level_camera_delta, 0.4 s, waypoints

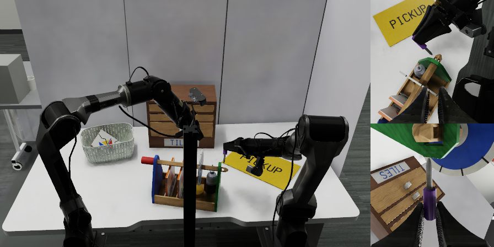R 147 674 913, -80 34 49, -58 -62 -52, 13. L 41 575 842, 54 82 19, 34 -1 -94, 9. Camera 870, 0 54 84, 100 0 0

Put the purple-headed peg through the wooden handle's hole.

R499508493499499499487 L500500500500500500499
